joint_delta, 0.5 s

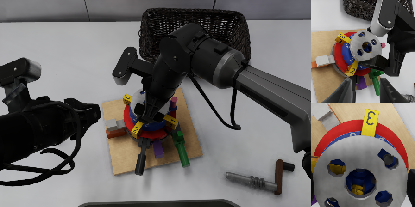R joints 45 112 -93 6 62 -28, 311 14 143, 10 26 -96, 95 -33 1, 86. L joints -49 54 -50 14 44 -56, 213 115 279, 59 -46 -66, -10 -85 51, 24. Camera -9 9 698, 50 -1 -87, -1 -100 1

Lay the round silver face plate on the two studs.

R500505517501480502460 L500500500500500500501
